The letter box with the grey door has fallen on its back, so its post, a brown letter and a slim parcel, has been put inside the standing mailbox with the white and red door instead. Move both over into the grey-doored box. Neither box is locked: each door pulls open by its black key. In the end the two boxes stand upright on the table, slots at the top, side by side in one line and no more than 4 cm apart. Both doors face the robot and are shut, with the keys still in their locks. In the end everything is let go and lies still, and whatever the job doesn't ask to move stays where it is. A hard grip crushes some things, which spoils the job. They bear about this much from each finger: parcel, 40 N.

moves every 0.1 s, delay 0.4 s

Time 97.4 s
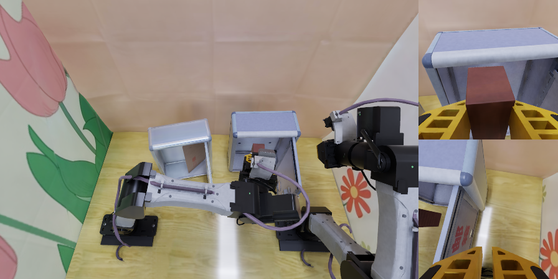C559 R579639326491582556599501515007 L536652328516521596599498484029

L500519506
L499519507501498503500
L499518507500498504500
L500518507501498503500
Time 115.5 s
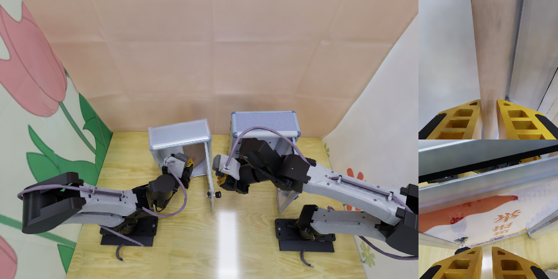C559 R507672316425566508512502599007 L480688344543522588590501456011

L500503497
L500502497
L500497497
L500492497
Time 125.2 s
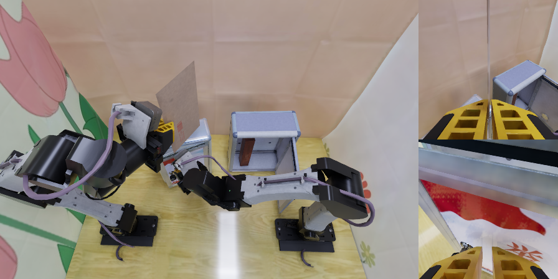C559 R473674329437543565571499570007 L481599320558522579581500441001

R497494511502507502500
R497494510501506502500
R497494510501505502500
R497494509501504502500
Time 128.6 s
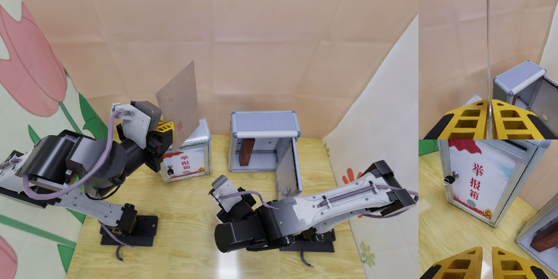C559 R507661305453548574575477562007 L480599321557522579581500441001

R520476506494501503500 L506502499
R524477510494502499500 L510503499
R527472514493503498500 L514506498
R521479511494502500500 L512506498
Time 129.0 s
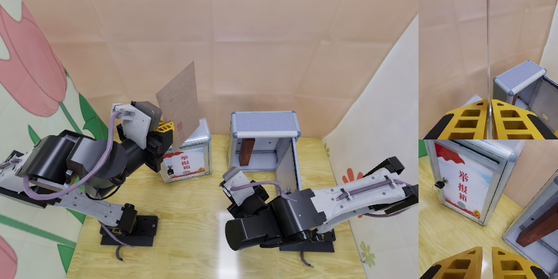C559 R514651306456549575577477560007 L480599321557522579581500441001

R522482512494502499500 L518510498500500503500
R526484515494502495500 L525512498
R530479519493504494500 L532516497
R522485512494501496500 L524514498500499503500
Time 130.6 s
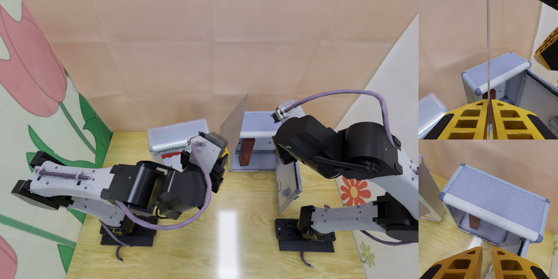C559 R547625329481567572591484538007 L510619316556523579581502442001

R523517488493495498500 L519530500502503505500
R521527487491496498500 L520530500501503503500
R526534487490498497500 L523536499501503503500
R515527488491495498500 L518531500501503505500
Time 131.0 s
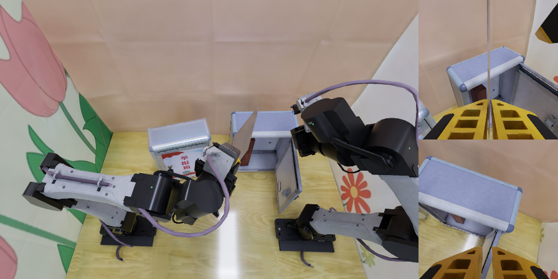C559 R560625332488570570594485531007 L517628315558521579580502440001

R506531486492492500500 L517531500502503504500
R501539487491492502500 L518531501501503501500
R503547485490494503500 L520539501502503503500
R499535487492493503500 L515534501502503505500
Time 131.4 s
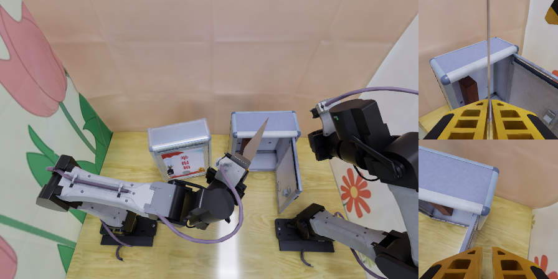C559 R572629330494573568596485524007 L523638315559521578579503439001

R492532489493492504500 L515533502501503505500
R488534492493491506500 L516533503501502502500
R489540492492493507500 L518540504501502502500
R490530492494493506500 L513535503501503505500
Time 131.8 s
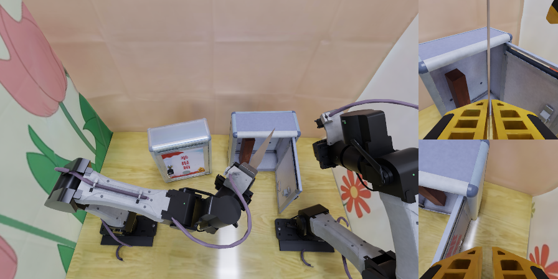C559 R577639327496577563597487522007 L529648314561520577578503437001

R488527492495492506500 L511535505500503504500
R487526494496492506500 L513533508
R487529493495493506500 L514539509
R488523493495494505500 L511542510499502504500
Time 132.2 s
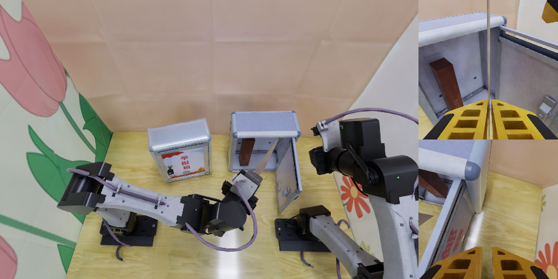C559 R577647327493580560597491524007 L533656314562518576577502437001

R490517493496494505500 L509534509499502503500
R491512494497495504500 L507525509
R492511494498495504500 L507521508
R492510494498495503500 L505516506
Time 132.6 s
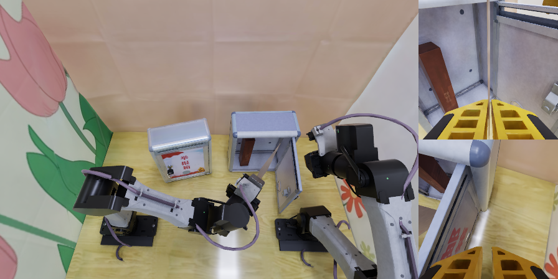C559 R575654326487581557596496527007 L537669316562519576577502436001

R492510494498495503500 L504514505499502502500
R493510494498496503500 L503512505
R493510494498496503500 L504512506
R494507495498496502500 L504513506
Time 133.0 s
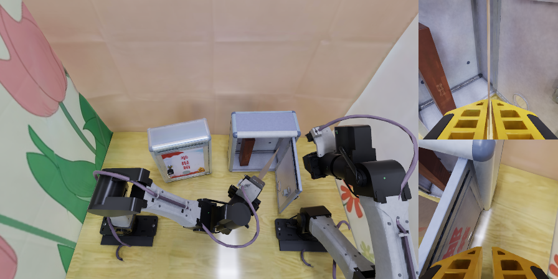C559 R574655326486582556596498528007 L539676318563520576577501436001

R496504497499497501500 L503514506499501502500
R498502498 L503513506
R499502499 L503510505
L502507504
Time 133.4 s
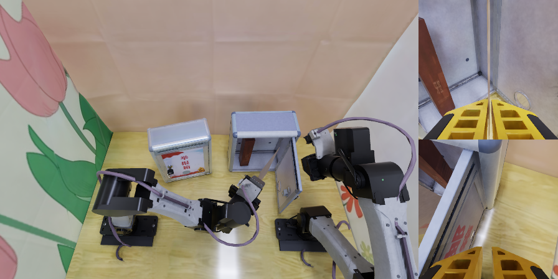C559 R573657326483582555595500530007 L540679319563520575577501436001

L502505503
L502505503
L502505503
L502505503
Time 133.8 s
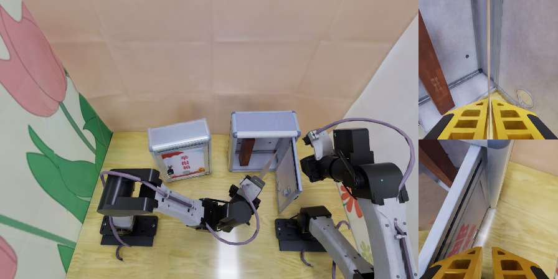C559 R573658325481582554595501532007 L540682320562521575577502436001

L501504502
L501502501
hold
hold
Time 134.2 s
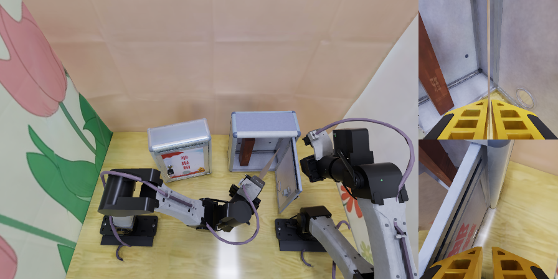C559 R573658325481582554595501532007 L540682320563521575577502436001

hold
hold
hold
L500499507
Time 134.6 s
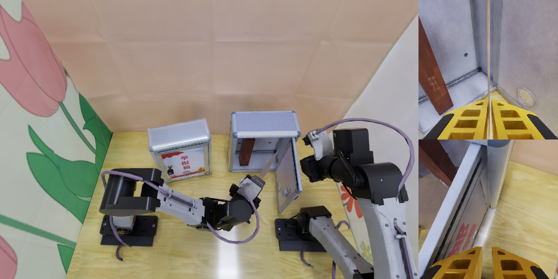C559 R573658325481582554595501532007 L541683321563522574576502435001

L500498514499500499500
L501498518
L503499518499502499500
L506499516499503499500
L508500516499504500500
L509500516499504500500
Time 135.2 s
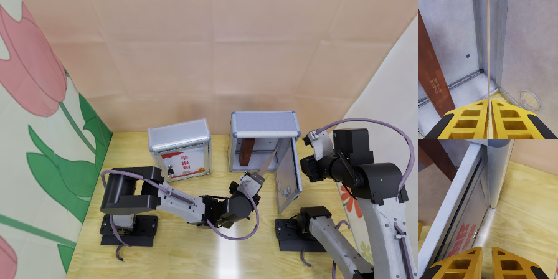C559 R573658325481582554595501532007 L540683324562522575577501436001

L511496516499504499500
L513493515499504498500
L516490516499504497500
L517488516500504496500
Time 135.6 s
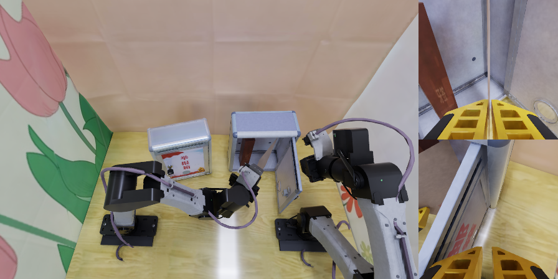C559 R573658325481582554595501532007 L541684331563523574576500435001

L517489516500504497500
L517489516500504497500
L517487516500503496500
L517488516500503496500
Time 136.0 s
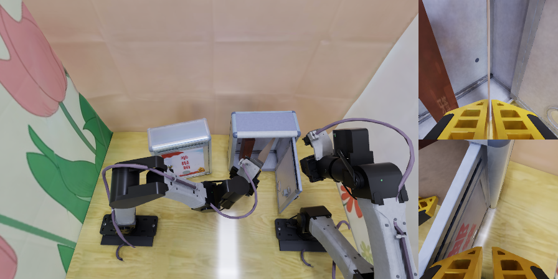C559 R573658325481582554595501532007 L542685337564525573575500434001

L516489516499503497500
L516491514500503497500
L516493511500503497500
L514498506500503498500
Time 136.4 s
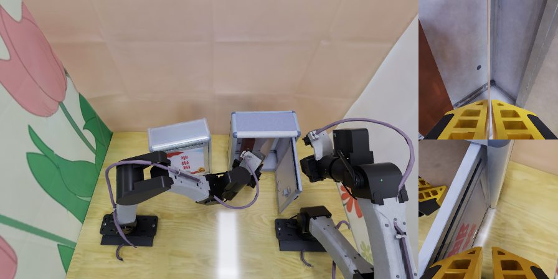C559 R573658325481582554595501532007 L545685343565525572574499433001

L512498504501502498500
L510500503
L509503502
L508502501
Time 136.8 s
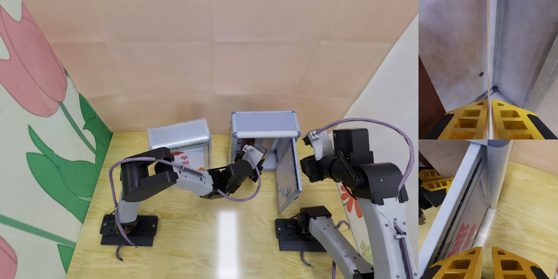C559 R573658325481582554595501532007 L547686348566525571574497433001

L507504501
L506505501
L506504500
L505504500
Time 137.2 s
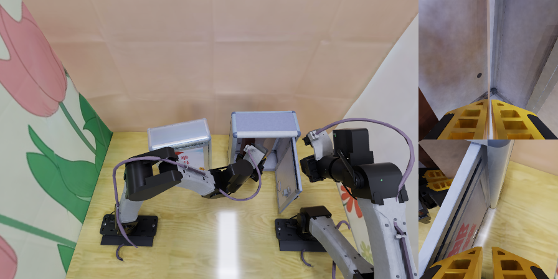C559 R573658325481582554595501532007 L548687349567524571573497432001

L505503500
L505503500
L505503500
L505503500
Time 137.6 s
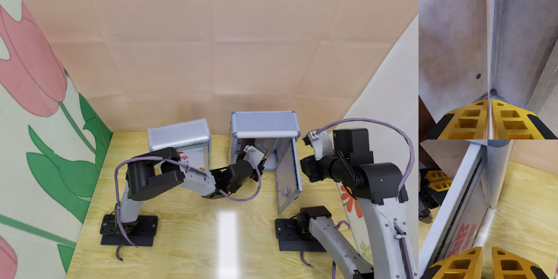C559 R573658325481582554595501532007 L549688349567523571573496432001

L504503500
L503503500
L502503499
L501503499
L500502499
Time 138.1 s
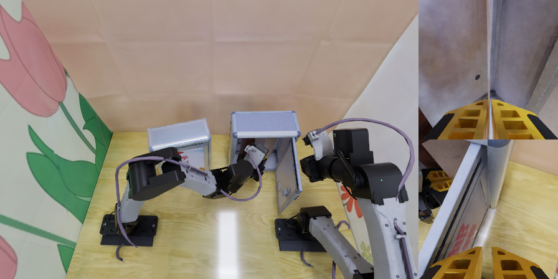C559 R573658325481582554595501532007 L550688349567522571573496432001

L500502499
L500502499
L500502499
L500502499
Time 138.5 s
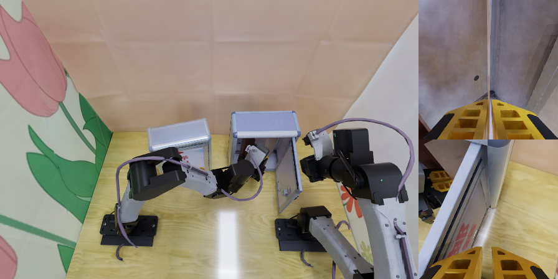C559 R573658325481582554595501532007 L550688349567522571573497432001

L500502499
L500502499
L500502499
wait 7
L500501499499500500515
L500501499499500500515
L500497500500500499510
L499486502502498496500
L498484503503498496500
L498484503502498496500
L495487499502498497500
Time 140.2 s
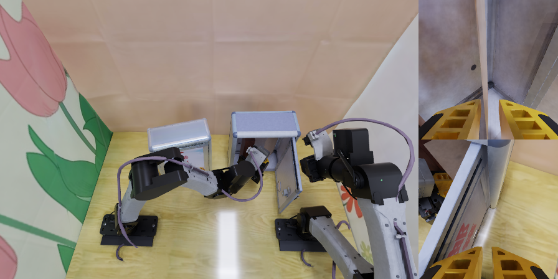C559 R573658325481582554595501532007 L550692348568527568572498430015

L492488496502498498500
L488489491
L486487487502499498500
L486487482500496499500
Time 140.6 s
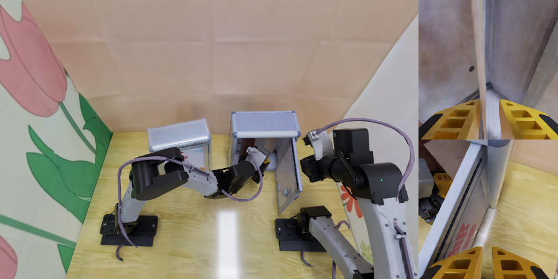C559 R573658325481582554595501532007 L551692348568526568571497430015

L488487476498493500500
L484486469496489502500
L477485466495485502500
L477482471496484499500
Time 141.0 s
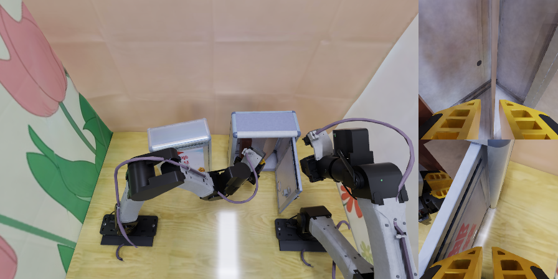C559 R573658325481582554595501532007 L546692347567526570573498431015

L471478478497483496500
L465478483497482496500
L460476483498482496500
L472478488499486494500
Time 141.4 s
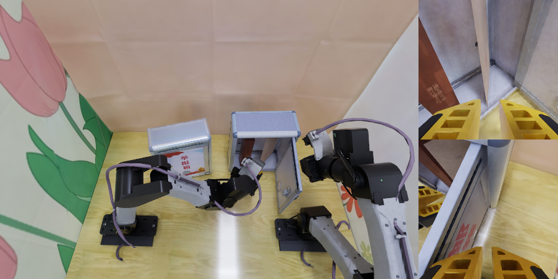C559 R573658325481582554595501532007 L541691336559536572577501436015

L471480492499487493500
L464484494499486496500
L458482492499486496500
L471482494500489493500
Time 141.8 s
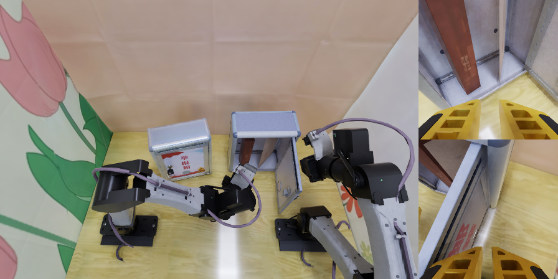C559 R573658325481582554595501532007 L532688329548541578584504446015

L470483496500489492500
L464486496500489495500
L458485495500489496500
L472484497501491493500
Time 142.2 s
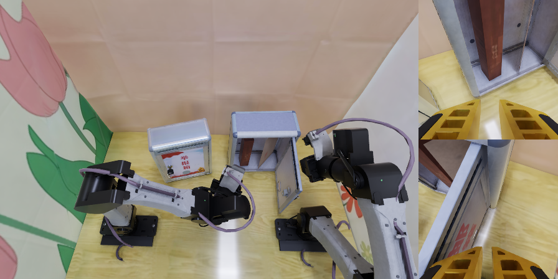C559 R573658325481582554595501532007 L521685327537545582590505457015

L471485498501491493495
L465487498501491496495
L458486497501490496500
L473486498502492493500
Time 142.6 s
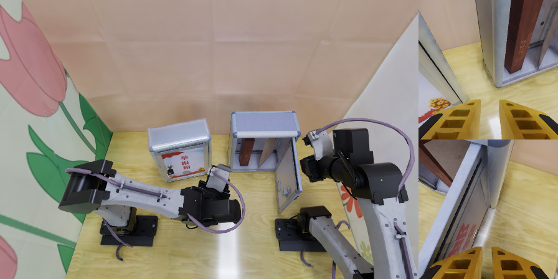C559 R573658325481582554595501532007 L508682325528546584594503467015

L473488499503492492500
L466489500503491496500
L458487500503490497500
L474488500503493493500
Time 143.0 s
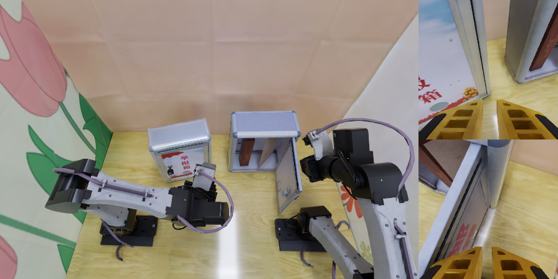C559 R573658325481582554595501532007 L496679325520548585597504475011

L474490501503492492500
L467492503503491496500
L463492503504491497500
L469492504504491495500
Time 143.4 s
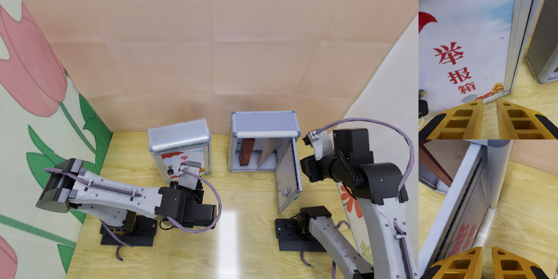C559 R573658325481582554595501532007 L485676325513549586599504483011

L475494505504492495500
L480495505504493496500
L482496505504494497500
L486496505504496498500
